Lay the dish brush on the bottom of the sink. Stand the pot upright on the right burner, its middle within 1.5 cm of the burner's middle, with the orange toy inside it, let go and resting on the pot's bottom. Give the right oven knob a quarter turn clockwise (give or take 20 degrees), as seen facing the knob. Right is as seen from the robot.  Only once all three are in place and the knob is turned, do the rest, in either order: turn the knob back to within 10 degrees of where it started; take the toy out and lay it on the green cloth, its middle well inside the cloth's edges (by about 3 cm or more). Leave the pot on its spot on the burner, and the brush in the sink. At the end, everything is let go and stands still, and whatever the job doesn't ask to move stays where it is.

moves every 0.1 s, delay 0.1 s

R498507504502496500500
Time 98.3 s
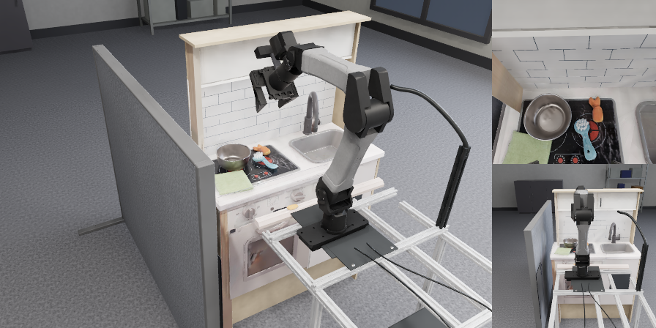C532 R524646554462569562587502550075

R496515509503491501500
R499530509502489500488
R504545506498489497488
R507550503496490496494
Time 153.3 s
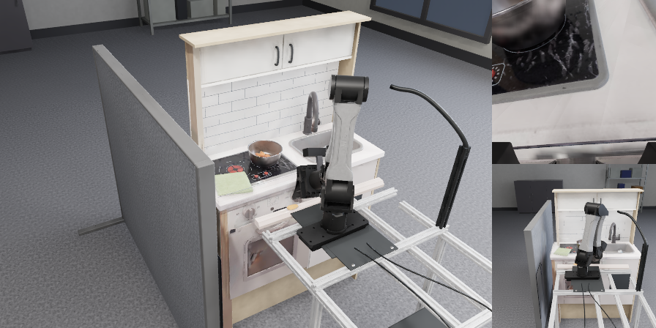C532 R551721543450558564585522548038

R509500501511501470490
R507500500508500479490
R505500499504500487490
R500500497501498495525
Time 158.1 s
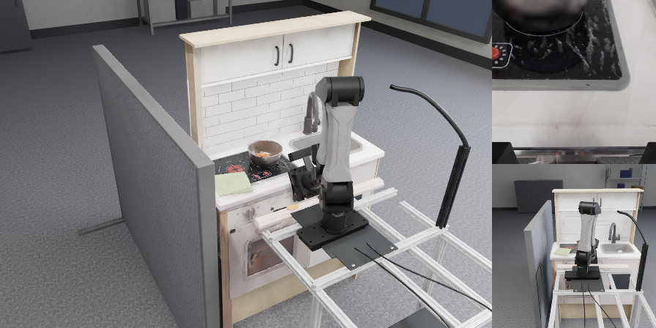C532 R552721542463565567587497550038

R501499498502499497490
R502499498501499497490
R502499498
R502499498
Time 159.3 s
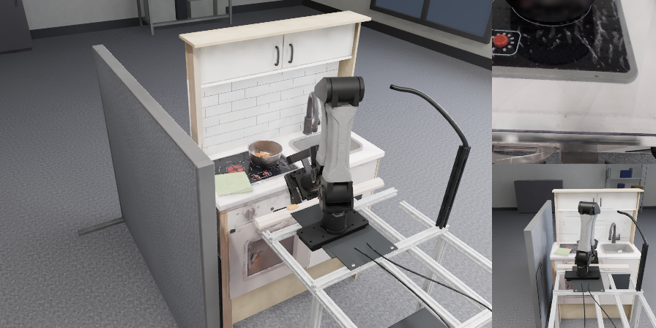C532 R552721539465567566585493552062

R500461498498502502500
R501453494495503502500
R502453485489502502500
R503456478483502502500
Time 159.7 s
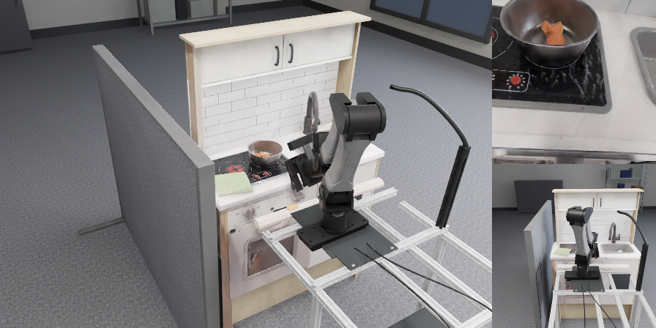C532 R552705542464559572585488552062

R498458486482502501500
R494459496483502500500
R486471506482501499492
R481480513483500498492
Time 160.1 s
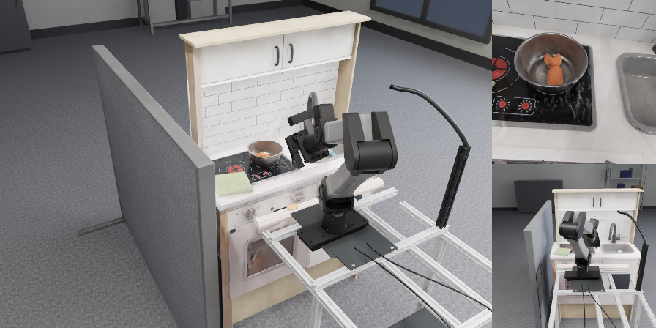C532 R551687544464563569583488554061

R478485518483500498494
R477490523484500498496
R474490529486500498500
R473493532487500498500
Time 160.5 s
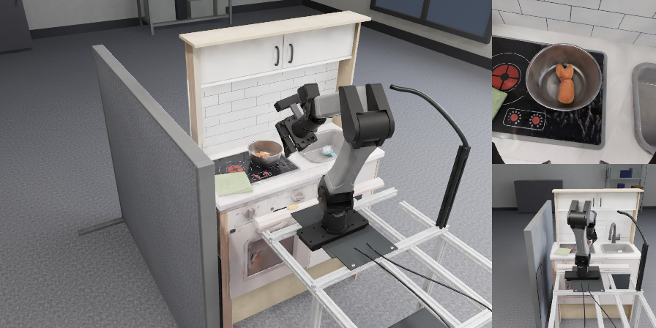C532 R543682551464574556579492561046

R472500531488499498500
R475504529489499498500
R478506525490500498500
R482506521491500499500
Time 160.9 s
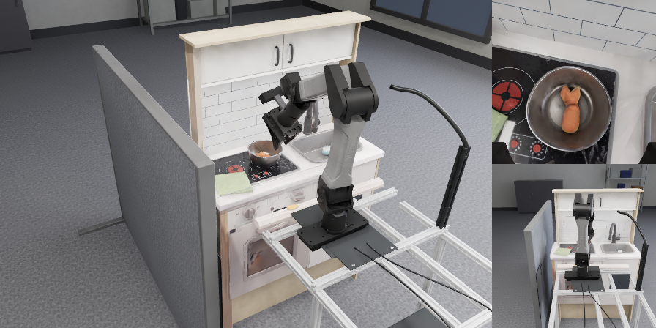C532 R535683561464581546574495567042

R488503514494501500500
R489501512495502501495
R489501511495502501495
R487501513496501501500
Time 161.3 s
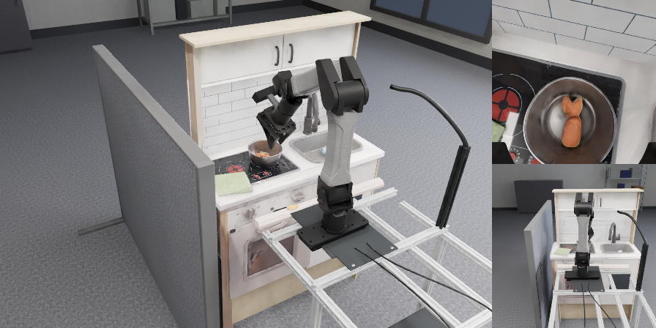C532 R531684565465584541573497568039

R488501512496502502500
R489501510496502502500
R490501510496502502500
R489501511496502502500
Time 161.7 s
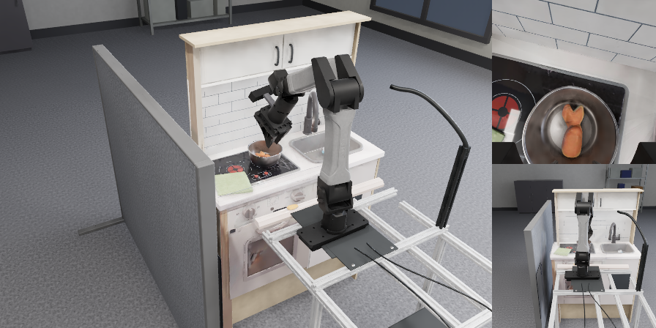C532 R529685567465585539572498569035

R489501511497502502500
R491501508497502502500
R493501506497502502500
R495500505497503502500
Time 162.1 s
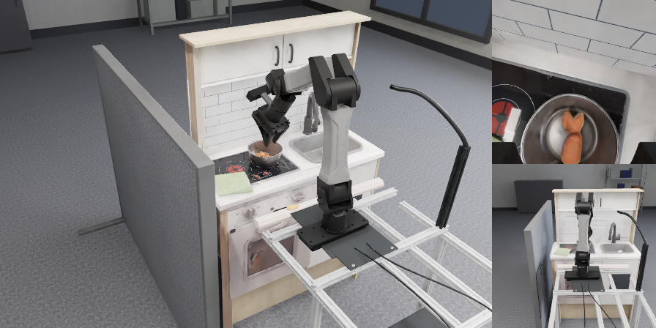C532 R527686569465586538571498570035

R495500505498503502500
R495499505498503503500
R495499505498503503500
R495499504498502502500
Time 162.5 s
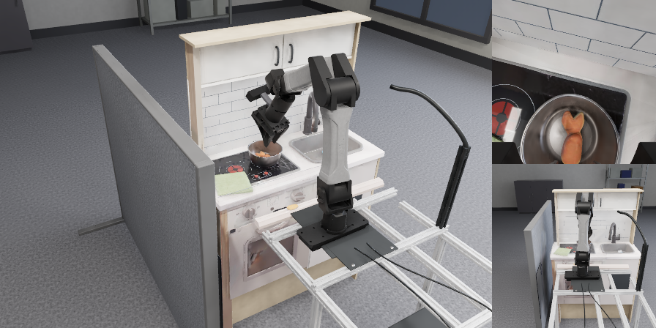C532 R527686570465586537571498570035

R496500502498502502500
R497500500498502502500
R498501498
R499500499
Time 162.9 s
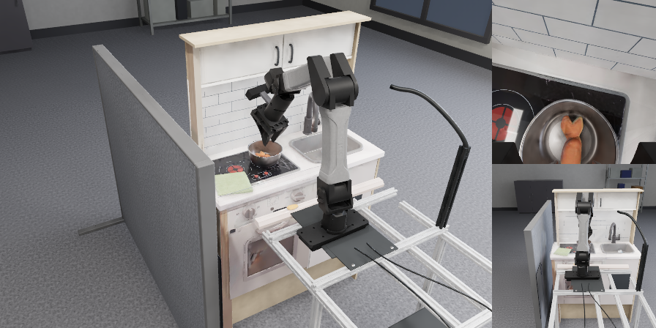C532 R526686571465586537573500569035

R499500500
hold
hold
hold
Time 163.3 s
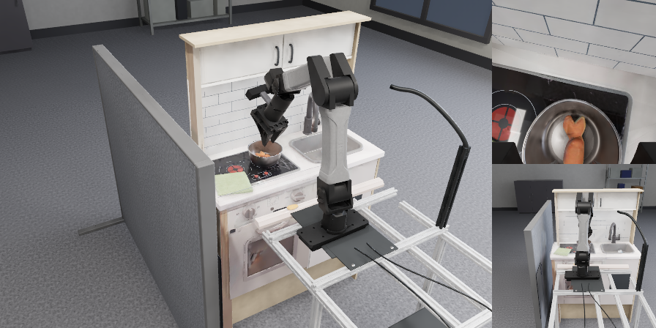C532 R526686570465586536573501568035

R497506506502501499500
R494512511503503498500
R493522511500503496500
R494525512500502495500
R496523512500502494500
R499512512503502496500
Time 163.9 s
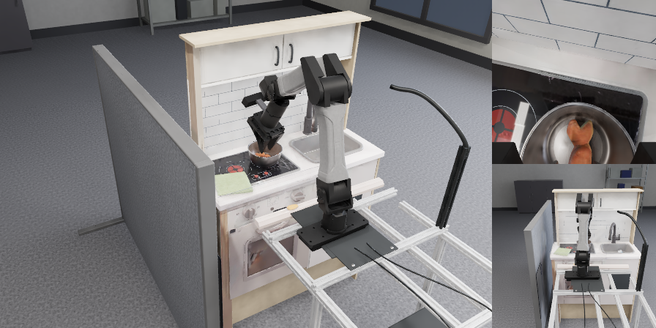C532 R524694570467589531573504568035

R500508510503501496500
R501506508502501496500
R502508507501501495500
R503509504500500494500
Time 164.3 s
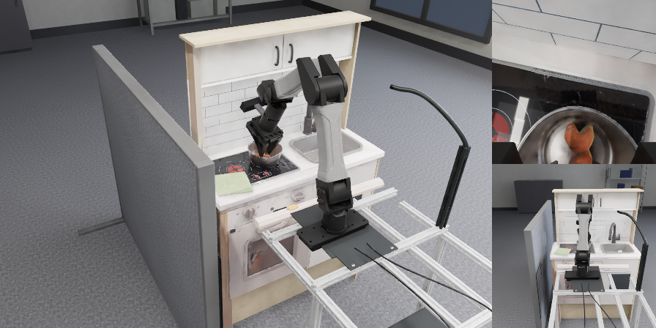C532 R524697571470591529574503567035

R504509501499500494500
R504508499499500494500
R503508499499500495500
R502509498498499496500
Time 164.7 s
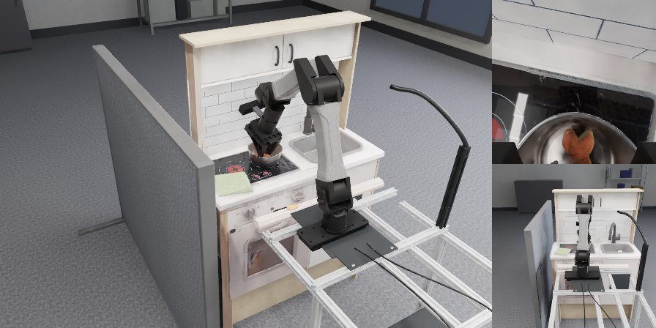C532 R524700571472592527574503567035

R502507499499499496500
R502505500500499497500
R502502500501499497500
R502501501
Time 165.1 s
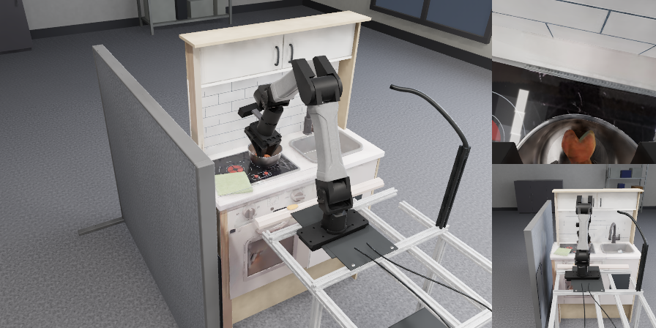C532 R523702571473593525574503568035

R502501501
R502501501
R503501501
R503501501
R503501501
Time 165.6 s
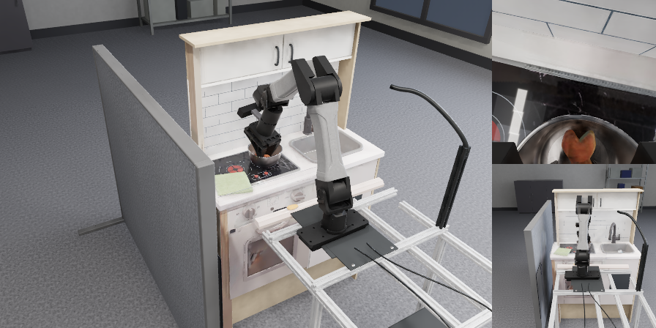C532 R523702571474593525574502568035

hold
hold
hold
hold
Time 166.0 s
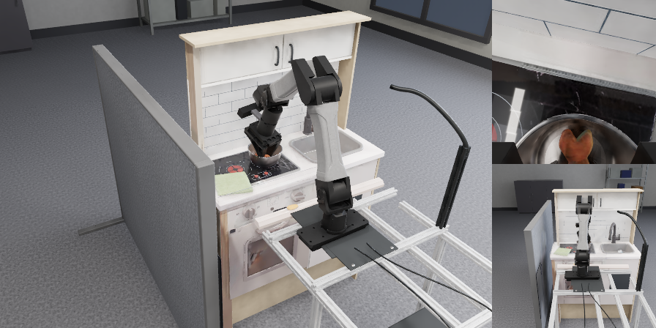C532 R524702571475593526573501568035

R497500502501500502476
R494499504502500503476
R493490505504500506484
R492482506507499508500
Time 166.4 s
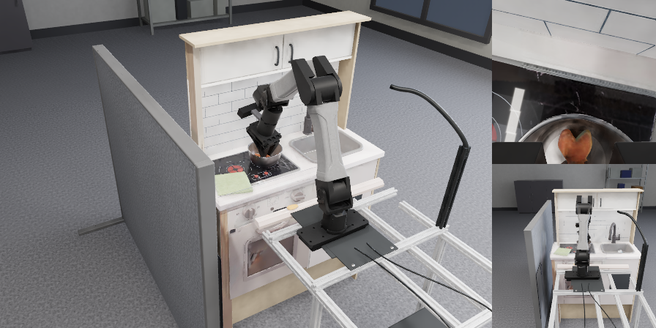C532 R524702571475593526573501568016

R494469505510499510500
R496457502512499512500
R501448494510499511506
R504446491508499510500
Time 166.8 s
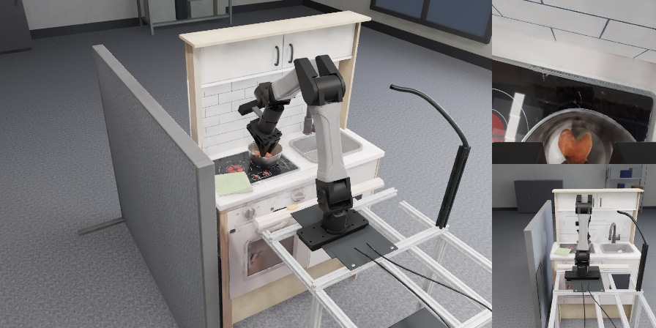C532 R524697571471591530573500569016

R508454491505500507500
R512465488502501505500
R509479488500501503500
R506486490499501503500
